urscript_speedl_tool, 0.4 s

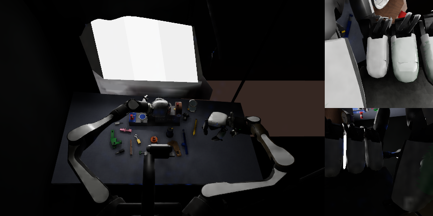R 271 964 481, -50 70 -51, 71 -1 -70, 30, tips 30 101 70, 32 45 75, 19 75 5, 35 73 -7, 50 72 -24. L -18 969 672, -1 97 25, 100 0 1, 12, tips 39 -96 64, 37 -58 67, 19 -76 8, 34 -73 -5, 46 -74 -24. Camera 1137, 1 82 57, 100 -2 0

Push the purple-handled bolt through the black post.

speedl(in_tool([0.000, 0.000, 0.000, 0.00, 0.00, 0.00]), a=5) # right
rq_move(180) # right
set_thumb([0.000, 0.000, 0.000]) # right
set_index([0.000, 0.000, 0.000]) # right
set_middle([0.000, 0.000, 0.000]) # right
set_ring([0.000, 0.000, 0.000]) # right
set_little([0.000, 0.000, 0.000]) # right
speedl(in_tool([0.012, 0.005, -0.099, 0.01, 0.20, 0.21]), a=5) # left
rq_move(107) # left
set_thumb([0.000, -0.015, 0.003]) # left
set_index([0.001, 0.009, 0.003]) # left
set_middle([0.000, 0.000, 0.000]) # left
set_ring([0.000, 0.000, 0.000]) # left
set_little([0.000, 0.000, 0.000]) # left
